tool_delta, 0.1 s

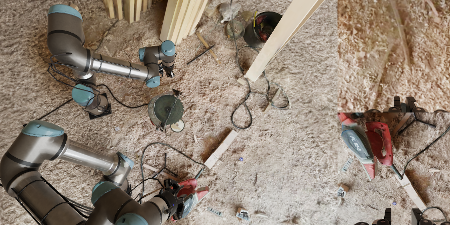R 52 734 -141, 48 87 13, -28 1 96, 30. L -2 1099 533, 0 100 0, -51 0 86, 11. Camera 1172, 0 97 23, 100 0 0

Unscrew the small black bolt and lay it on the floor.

R500500500500500500499 L500533548500501497489
